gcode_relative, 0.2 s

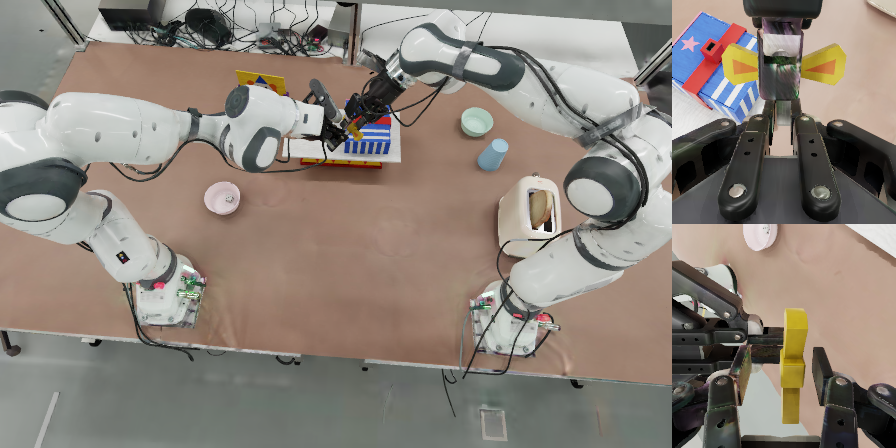R 357 -7 367, -32 58 -75, 41 -62 -66, 45. L 342 16 343, 36 -60 -71, -86 -51 0, 11. Camera -292 -4 1190, 40 2 -92, 8 -100 2

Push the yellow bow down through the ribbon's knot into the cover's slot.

T1 G91 G1 X0.6 Y0.7 Z-0.2 A0.0 B0.0 C0.0 S40.7
T2 G91 G1 X-0.4 Y0.8 Z-0.7 A0.0 B0.0 C0.0 S0.3
